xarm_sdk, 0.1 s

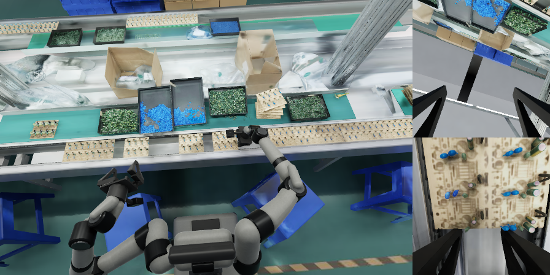R 521 -230 -19, 0 26 -97, 100 0 0, 52. L 279 256 376, 92 1 -39, -14 94 -32, 89. Camera 38 -25 1090, 43 -2 -90, -7 -100 -2
right.set_servo_cartesian([521.5, -229.9, -18.7, -179.8, -14.8, 89.7])
right.set_gripper_position(486)
left.set_servo_cartesian([279.4, 256.1, 376.4, -140.9, 59.7, -136.3])
left.set_gripper_position(844)

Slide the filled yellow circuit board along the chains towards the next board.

right.set_servo_cartesian([519.6, -218.1, -17.7, -179.8, -15.0, 89.9])
right.set_gripper_position(495)
